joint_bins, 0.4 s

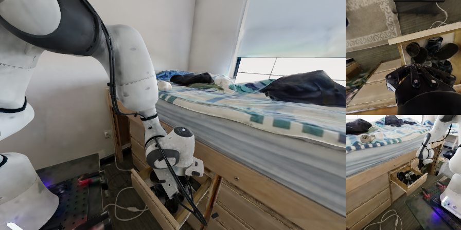R joints -20 35 2 -130 0 168 -19, 503 -161 -431, 5 0 -100, 2 100 0, 0. Camera 253 -428 120, 52 76 -39, 84 -54 6

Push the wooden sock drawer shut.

125 128 130 128 123 127 132 0
